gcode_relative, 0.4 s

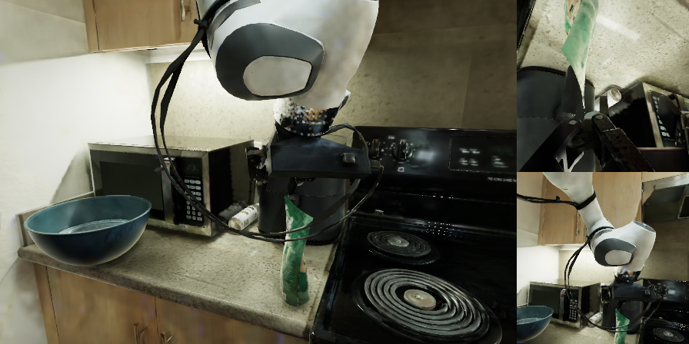R 485 -141 255, 47 38 -80, -57 82 6, 51. Camera -19 -323 406, 89 39 -22, 40 -92 0

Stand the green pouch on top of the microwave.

G91 G1 X10.5 Y-9.6 Z-7.9 A-0.1 B0.1 C0.0 S51.8
